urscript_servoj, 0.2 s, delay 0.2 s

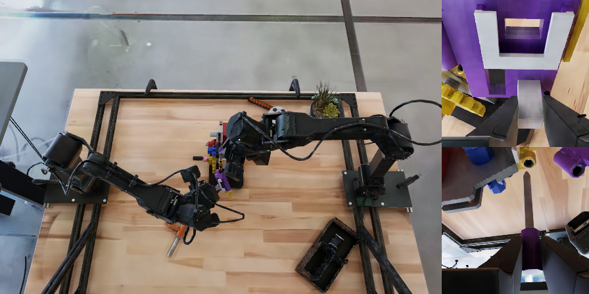R joints -2 102 95 -45 8 -171, 44 14 233, 16 60 -79, -97 25 -1, 11. L joints -21 104 59 -12 -47 -20, -27 38 101, 54 -61 -58, -84 -39 -38, 14. Camera -300 14 1030, 41 1 -91, 1 -100 0
servoj([-0.0328, 1.7766, 1.6559, -0.7890, 0.1479, -2.9789]) # right
rq_move(219) # right
servoj([-0.3648, 1.8196, 1.0368, -0.2062, -0.8186, -0.3545]) # left
rq_move(210) # left

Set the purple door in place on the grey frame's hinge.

rq_move(255) # right
servoj([-0.3626, 1.9015, 1.0666, -0.0998, -0.8403, -0.5780]) # left
rq_move(255) # left
